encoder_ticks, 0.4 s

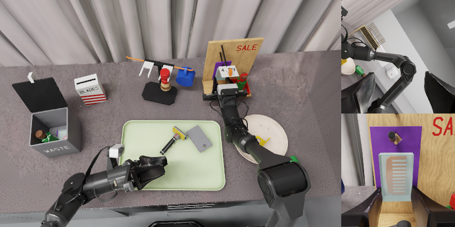R joints 15 108 -59 12 -46 -7, 533 -198 116, 100 9 -1, 9 -100 0, 38. L joints -21 62 -34 64 -66 -114, 172 22 253, 18 -97 18, -56 5 83, 69. Camera 17 -8 848, 46 0 -89, -3 -100 -2
2223,3274,1381,2183,1527,1965,38,1806,2752,1663,2773,1301,756,69

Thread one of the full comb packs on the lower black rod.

2223,3282,1369,2182,1530,1963,51,1806,2752,1663,2773,1301,756,70
